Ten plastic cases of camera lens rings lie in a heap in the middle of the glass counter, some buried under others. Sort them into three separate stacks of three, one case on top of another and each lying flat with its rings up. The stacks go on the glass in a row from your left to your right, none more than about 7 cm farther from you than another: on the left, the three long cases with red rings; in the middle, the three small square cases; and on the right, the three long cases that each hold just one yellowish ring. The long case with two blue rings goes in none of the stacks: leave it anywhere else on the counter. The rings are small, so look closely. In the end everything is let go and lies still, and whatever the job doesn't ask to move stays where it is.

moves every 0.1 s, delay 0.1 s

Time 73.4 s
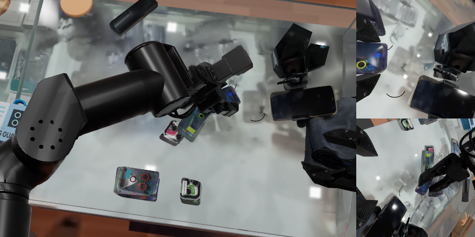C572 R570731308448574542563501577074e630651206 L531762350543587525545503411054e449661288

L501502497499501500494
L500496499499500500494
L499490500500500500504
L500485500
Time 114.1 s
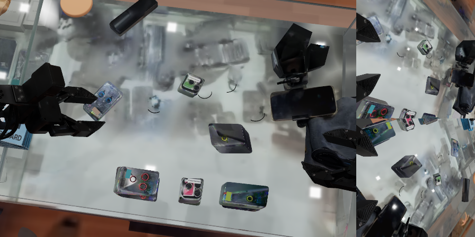C572 R570731308448574542563501577074e630651206 L454734329562575523535500406055e375650247

L480496497500496500500e493503483
L493498499e497501493
hold
L500501498
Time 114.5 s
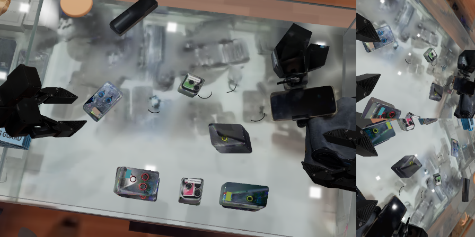C572 R570731308448574542563501577074e630651206 L447733329561575527540500408055e372651241

L500501498
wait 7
R497501502e500500503
R488505508499501501500e499501513
R477510515497502502500e496503528
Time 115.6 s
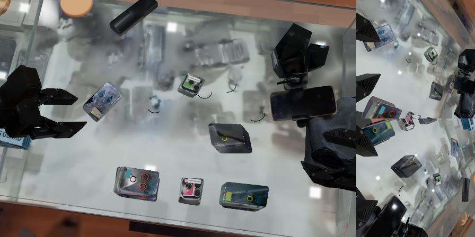C572 R569731309448574542564501577074e630651208 L447733328561575526539500408055e372651241

R467516520496503502500e492503541
R460522523494504502500e487503551
R455526522492504500500e481501558
R454529521492504496500e474499562
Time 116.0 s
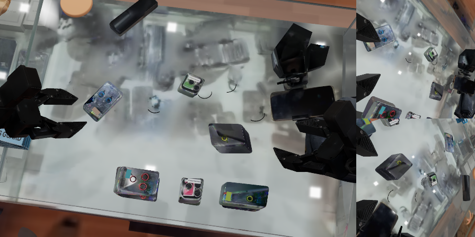C572 R555738317448575540569509572074e626652225 L447733328561575526539500408055e372651241

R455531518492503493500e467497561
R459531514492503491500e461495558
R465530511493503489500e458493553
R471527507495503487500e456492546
